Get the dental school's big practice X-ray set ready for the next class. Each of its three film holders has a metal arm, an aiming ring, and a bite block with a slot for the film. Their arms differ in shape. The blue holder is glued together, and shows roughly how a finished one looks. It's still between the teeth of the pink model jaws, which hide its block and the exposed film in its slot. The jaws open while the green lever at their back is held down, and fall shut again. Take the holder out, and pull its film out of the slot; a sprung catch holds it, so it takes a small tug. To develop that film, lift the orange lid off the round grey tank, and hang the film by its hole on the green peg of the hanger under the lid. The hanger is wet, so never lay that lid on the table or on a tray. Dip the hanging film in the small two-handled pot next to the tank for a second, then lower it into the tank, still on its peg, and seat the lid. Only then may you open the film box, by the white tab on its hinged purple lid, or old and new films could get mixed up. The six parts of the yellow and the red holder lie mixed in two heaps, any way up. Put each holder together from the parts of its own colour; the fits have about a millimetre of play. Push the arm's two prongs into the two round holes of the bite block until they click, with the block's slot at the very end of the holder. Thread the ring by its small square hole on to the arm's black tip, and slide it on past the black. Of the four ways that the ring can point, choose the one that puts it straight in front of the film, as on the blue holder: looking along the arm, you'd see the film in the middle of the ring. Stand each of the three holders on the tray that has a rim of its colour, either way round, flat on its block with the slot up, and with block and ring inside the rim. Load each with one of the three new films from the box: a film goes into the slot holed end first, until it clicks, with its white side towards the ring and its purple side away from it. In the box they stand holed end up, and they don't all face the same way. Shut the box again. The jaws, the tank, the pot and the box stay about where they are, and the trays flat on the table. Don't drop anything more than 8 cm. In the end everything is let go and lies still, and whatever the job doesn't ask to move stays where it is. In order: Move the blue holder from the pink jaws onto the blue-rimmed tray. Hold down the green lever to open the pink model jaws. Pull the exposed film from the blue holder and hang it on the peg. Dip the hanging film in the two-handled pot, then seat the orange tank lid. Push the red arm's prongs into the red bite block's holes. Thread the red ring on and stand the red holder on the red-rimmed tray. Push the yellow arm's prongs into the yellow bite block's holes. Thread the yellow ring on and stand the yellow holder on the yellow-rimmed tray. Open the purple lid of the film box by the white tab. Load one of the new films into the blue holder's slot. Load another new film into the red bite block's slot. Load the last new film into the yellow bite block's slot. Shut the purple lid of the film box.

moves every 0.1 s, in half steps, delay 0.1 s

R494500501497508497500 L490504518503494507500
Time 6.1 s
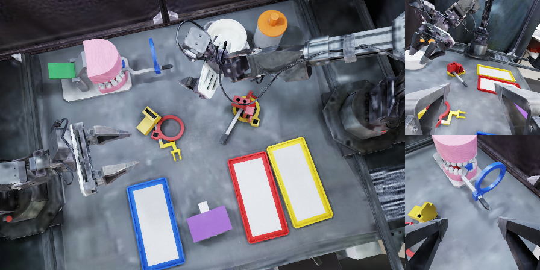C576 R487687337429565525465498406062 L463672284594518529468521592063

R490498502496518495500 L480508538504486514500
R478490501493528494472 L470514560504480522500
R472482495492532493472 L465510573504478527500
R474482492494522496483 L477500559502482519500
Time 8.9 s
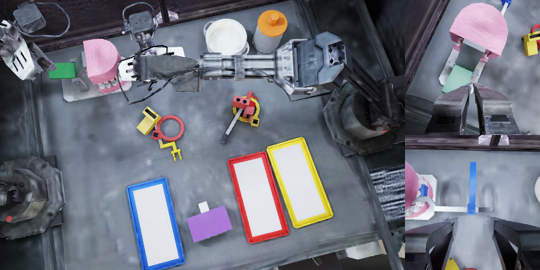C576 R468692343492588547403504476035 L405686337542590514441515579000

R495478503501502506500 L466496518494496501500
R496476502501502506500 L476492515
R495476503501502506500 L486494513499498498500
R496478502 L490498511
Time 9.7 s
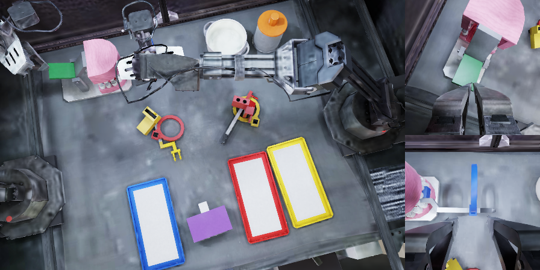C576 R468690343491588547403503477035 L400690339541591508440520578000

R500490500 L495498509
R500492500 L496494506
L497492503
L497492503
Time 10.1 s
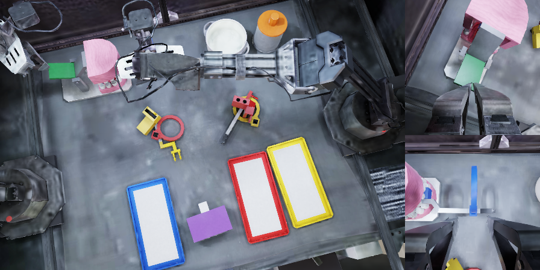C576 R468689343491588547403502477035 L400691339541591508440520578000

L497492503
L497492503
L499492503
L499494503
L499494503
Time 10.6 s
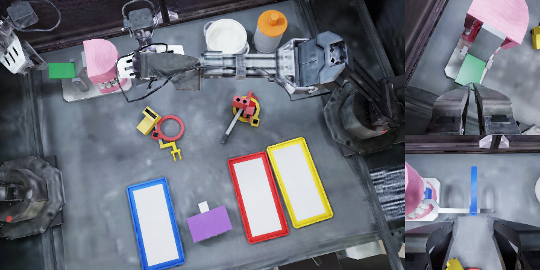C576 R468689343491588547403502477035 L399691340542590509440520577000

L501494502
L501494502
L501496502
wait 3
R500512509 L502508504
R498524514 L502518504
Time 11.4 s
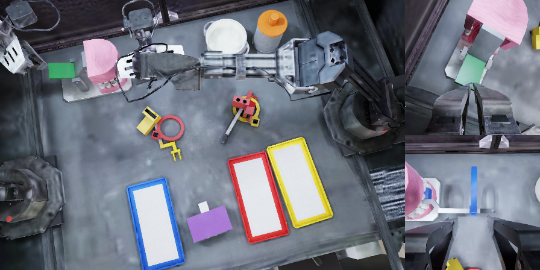C576 R467689343490588547403501477035 L399690340542590510439520577000

R499522516 L501518502
R501530517 L502524499
R502536514 L502530495
R501540513501502497500 L501532493494502501500
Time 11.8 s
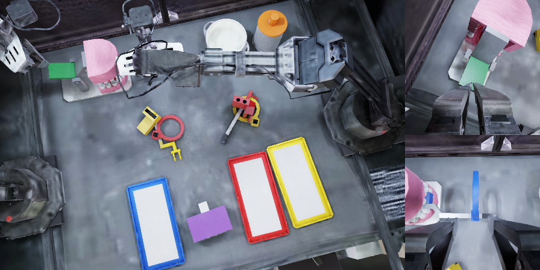C576 R466690345488588547403500477035 L399691342542590512439518577000

R504540514 L502526490493502499500
R504542514501502493500 L502520490
R505540511501500493500 L502516490
R503542512501500493500 L500514491
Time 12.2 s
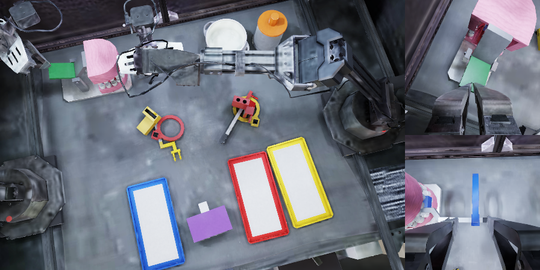C576 R466692347488587547402499478035 L399693342542590511440519578000

R502542510 L502514490
R504542509499502494500 L502514490
R504536505499500494500 L500512491
R506534504499500494500 L500506496
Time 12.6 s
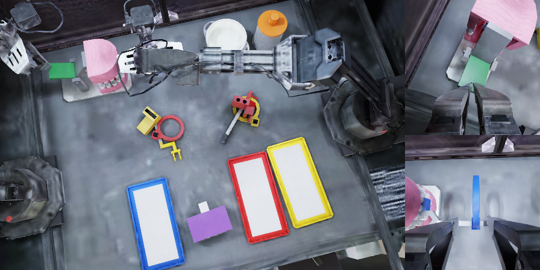C576 R466694348488587548402498478035 L399694341542590509440520578000

R507532501499500494500 L501504497
R507530501499500494500
R507530501499500494500
R504524500
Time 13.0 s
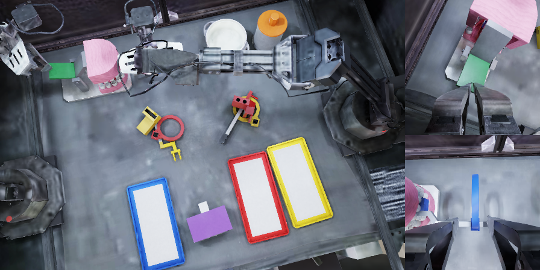C576 R466696348489587548403500478035 L399695341542590508440521577000

R503516501500500496465
R503510501501502497465
R500502500500500500479
R498496501500500500493
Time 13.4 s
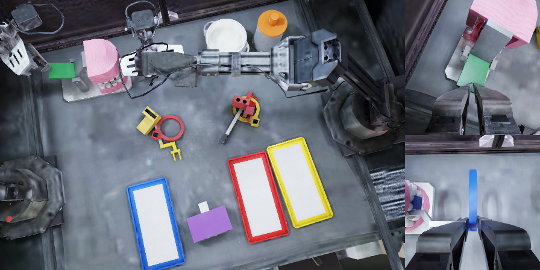C576 R467698348491587548402502478008 L399695341542590509440521577000

R498498501500500500493
R500498500500500500493
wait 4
L500510500
L497522499
L500530500
L500534500
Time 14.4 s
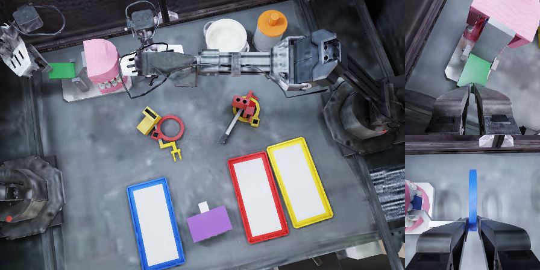C576 R467698348491588547402502478008 L399697341542590509440521577000

L499536498
L498536496
L498536496
L499536498
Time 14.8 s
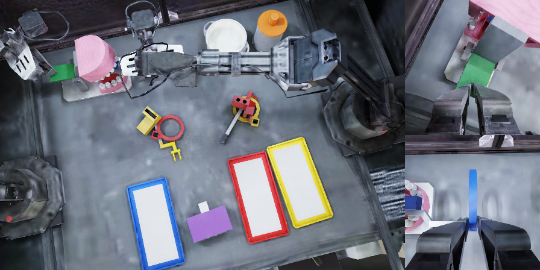C576 R467698348491588547402502478008 L399703341542590509440520578000

L499524498
L499512498
L498506496
L499504498
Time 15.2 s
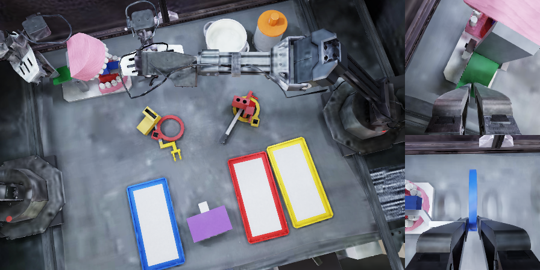C576 R467698348491588548402502478008 L399705341542590509440520577000

R498492501 L498504496
R498484501 L499502498
R518488505
R536494507
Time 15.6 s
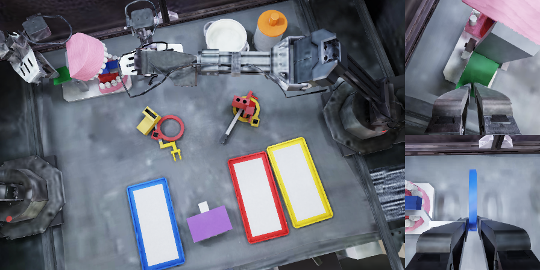C576 R467698348492588547402503478008 L399705341542590509440521577000

R557488513
R567484517
R551484514
R543482511
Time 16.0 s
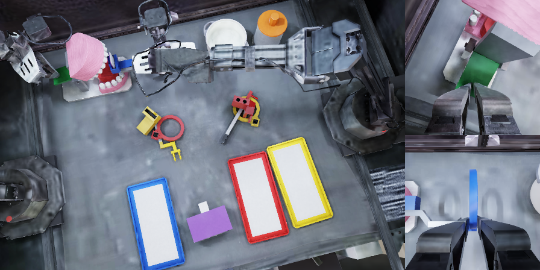C576 R476698351492588547403503478008 L399706341542590509440521577000

R541484508
R541484508
R534484506
R529486506
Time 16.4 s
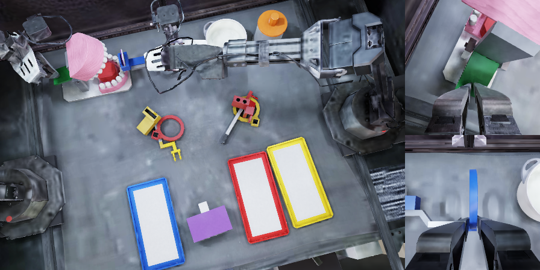C576 R482698352492588547403503478008 L399706341542590509440521577000

R525488506
R522488505
R522488505
R522488505
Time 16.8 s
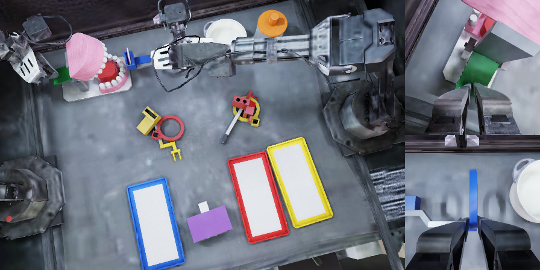C576 R486698353492588547403503478008 L399706341542590508440521577000

R522488505
R514488502
R510488502
R505490502
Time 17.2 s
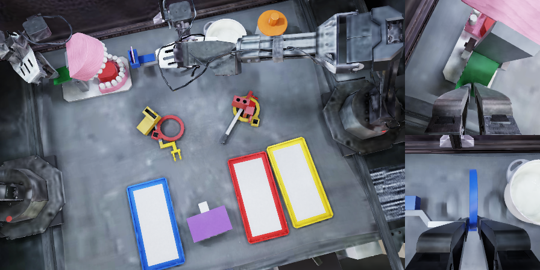C576 R488698353492588547403503478008 L399706341542590508440521578000

R504492500
R504490500
R504490500
R503492501
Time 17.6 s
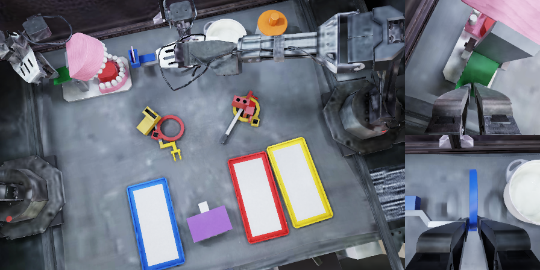C576 R488697353491588547403502478008 L399706341542590508440521578000

R502496499
hold
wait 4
R512492492502492499493 L500486500
R523482487503484497493 L500472500
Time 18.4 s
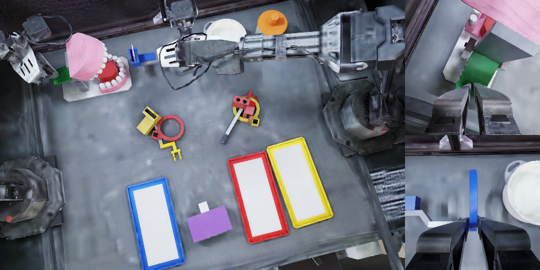C576 R489696353491587548403502478008 L399706340542590508441521578000

R539478475505472496493 L501460502
R551480463504464494493 L499450507
R555492453506458493493 L500446509505498502500
R558504449505458491493 L500446509
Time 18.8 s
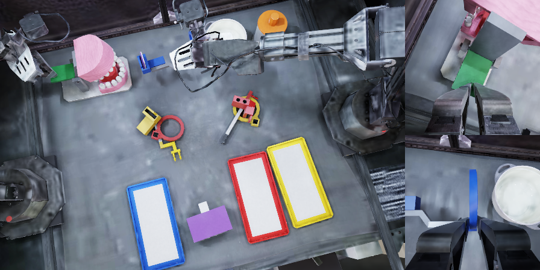C576 R498692350485587548408505461008 L399700339542590507441522577000

R556518454505458491493 L502444508504500500500
R552526461505458491493 L503440507506502499500
R531522477505466491493 L522432505507514492500
R516518491504474494493 L543428502508526488500
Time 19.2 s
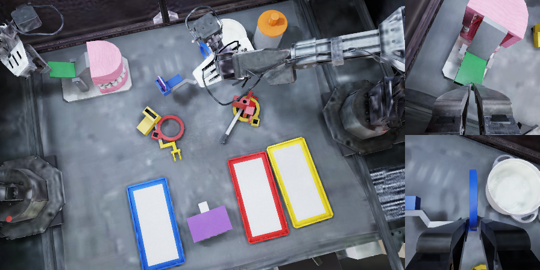C576 R506694344477586546420510441008 L400692339543590507442522579000

R505514497502486495493 L558434502510534482522
R501512497500492496493 L568442500511538482522
R499510498 L571454500510538480516
R499510498 L573462501510540480500
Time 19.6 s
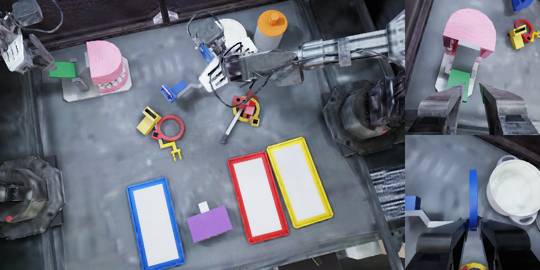C576 R507694344475586545424512436008 L410683338553585499463524590021

R499510498 L575472501510540478500
R499510498 L574476499508540479500
R499510498 L574480499508540479500
R500510500 L574480499508540479500
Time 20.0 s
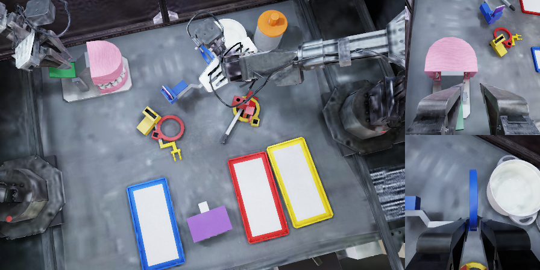C576 R507694343475586545425512436008 L422681337561578488489523597021

R500510500 L574484499510538478500
R500508500 L575488496508538479500
R499506498 L578490497508540479500
L577492495508540479500
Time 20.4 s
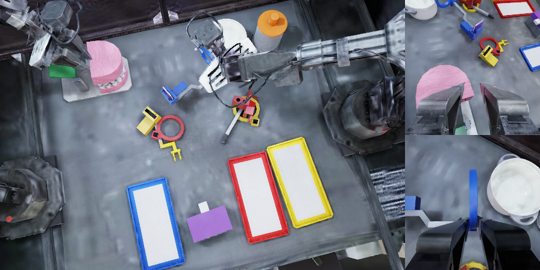C576 R507695343476586545425513435008 L434680337566571476515519597021

L575494496508540479500
L574496494508540479500
L578498493508540479500
L577502491508540479500
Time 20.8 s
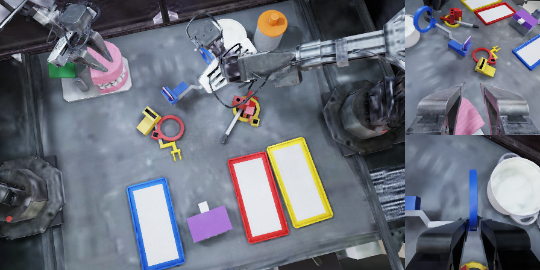C576 R507696343476586545425513435008 L446682335566564462540513591021

L579504490508540479500
L578506488507540477500
L579510486507538477500
L574510484508536479500
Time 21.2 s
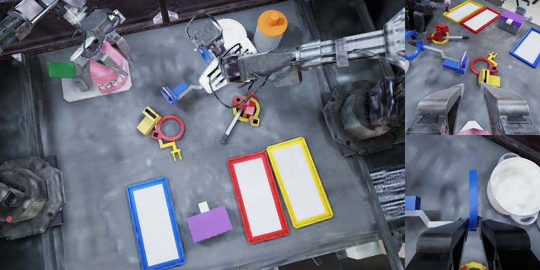C576 R507696343476586545425513435008 L459685333563558448561504579021

L554504488506524484500
L546502490506518489500
L540500491506516489500
L537500490506514489500
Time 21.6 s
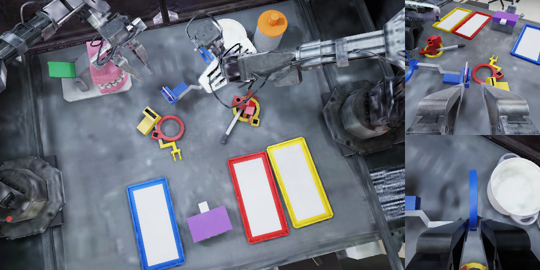C576 R507695343476586545425513435008 L467689331559555441571498570021

L534498489505514491500
L530496488504510494500
L524494491504506494500
L521492493504504494500
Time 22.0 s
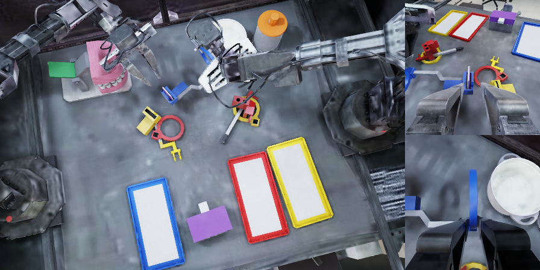C576 R507695343476586545425513435008 L471691329557554438575496566021

L519494493504504494500
L520494491502502495500
L520494491
L515492493
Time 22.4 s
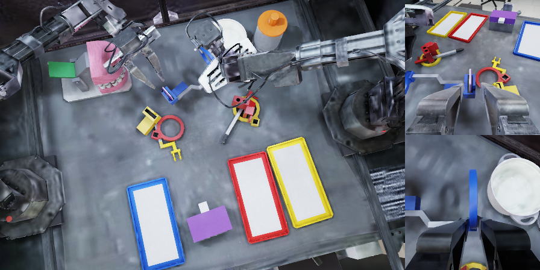C576 R507695343476586545425513435008 L473692328557553438576494565021

L509490496
L507488497
L507488497
L505488497
L505490497
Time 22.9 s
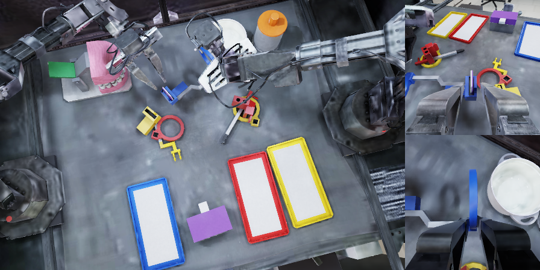C576 R507695343476586545425513435008 L474692328557553438576494565021

L504490498
L502492499
L502492499
L500492500
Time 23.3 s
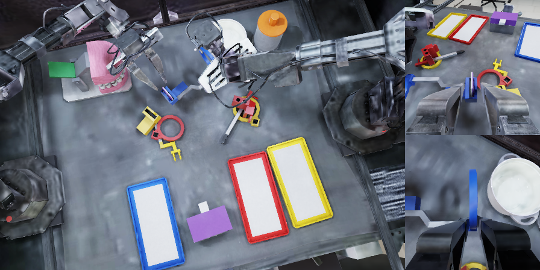C576 R507695343476586545425513435008 L474692327557553437576494565021

L500494500
L500496500
hold
hold
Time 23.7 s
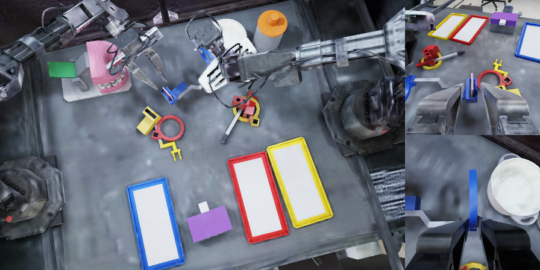C576 R507695343476586545425513435008 L474691327558553438576493564021

hold
L509510491502500499500
L518518483501500497500
L524522476
L521524475497500497500
L517522479
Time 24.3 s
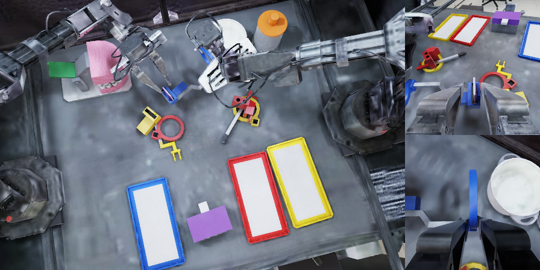C576 R507695343476586545425513435008 L478693325559553438576490564021

L514524483
L508522488
L503520492
L499516494
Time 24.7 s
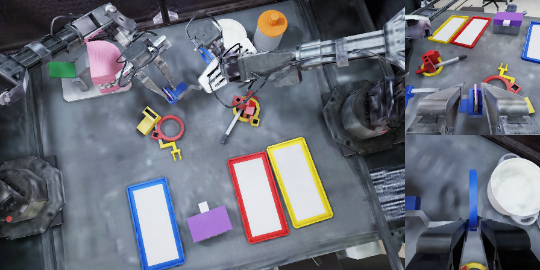C576 R507695343476586545425513435008 L480694323559552438576489564021

L497516497
L497516497
L497516497
L498514496
L497508499
L498506501500498500479
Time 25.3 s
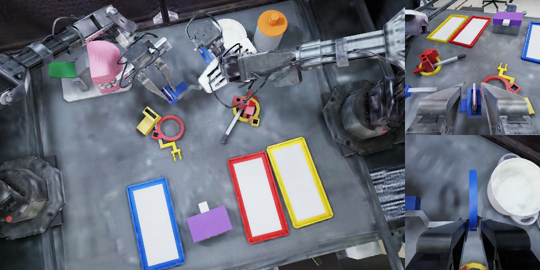C576 R507695343476586545425513435008 L480695323559552438576491564021

L500504500500498500479
L500502500500500500490
hold
hold
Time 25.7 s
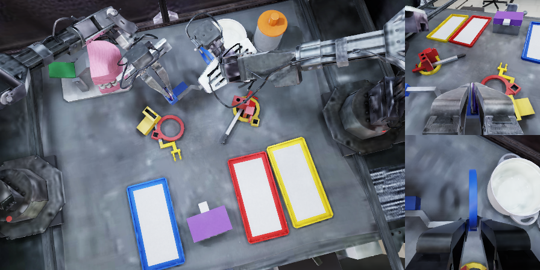C576 R507695343476586545425513435008 L480696322559551438576491565002

hold
L500492500
L500486500
L499482498
L499476498
L499464498
L499450498
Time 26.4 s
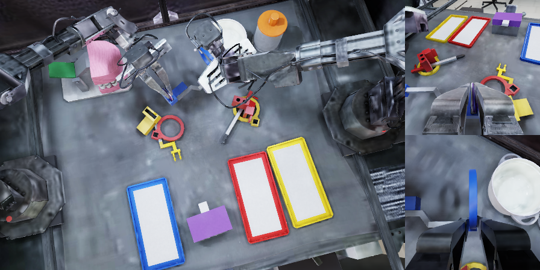C576 R506695343476586545425512435008 L479695322559551437576492565002

R503500503 L499442498
R503500503 L499440498
R503502503 L500454500
L502468504
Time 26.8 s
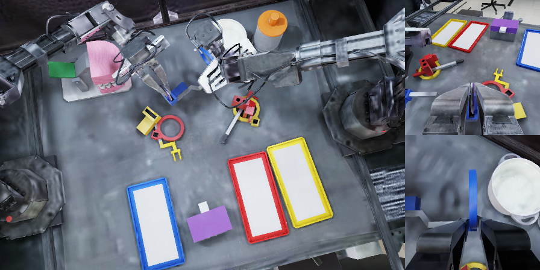C576 R507695343476586545425513435008 L479689321558551437576492564002

L503478505
L503480505
L502480504
L503482505
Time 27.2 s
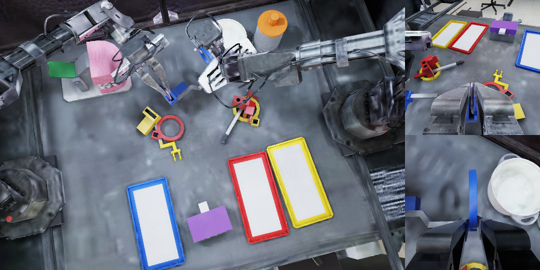C576 R507695343476586545425513436008 L479688321558551437576492564002

L503486503
L501492502
L501496502
hold
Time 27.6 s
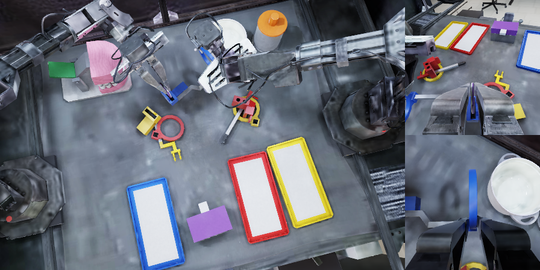C576 R507696343476586545425513435008 L479686321559552438576491564002

hold
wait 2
R516502491
R532504483500500496493
R523496454498490496493
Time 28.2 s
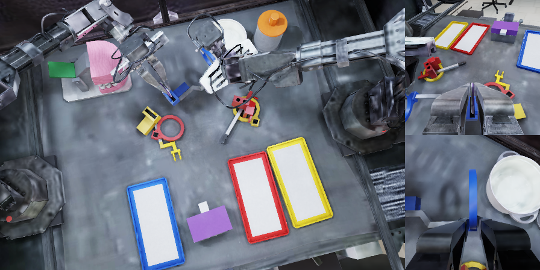C576 R509697343478587545424514436008 L479686321559552438576491564002

R505488425495480498493
R495486417494476501493
R481488416493472499493
R471488419493472499493
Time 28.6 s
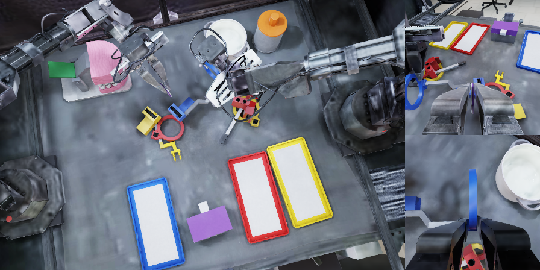C576 R510696332475588540433514427007 L479686321559552438576491564002

R462486416493470499493
R470488439494480501493
R467494438496480500493
R462494432496476500493
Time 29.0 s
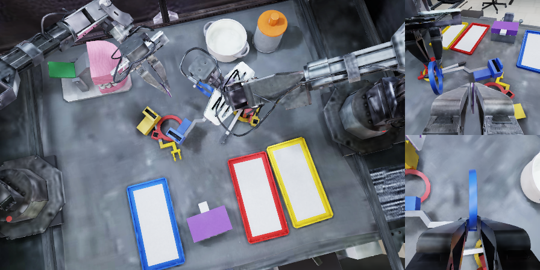C576 R505695322470590533444511418007 L479686321559552438576491564002

R455494417495470498493
R465494434496478500493
R466496436496478500493
R462496432496476500493
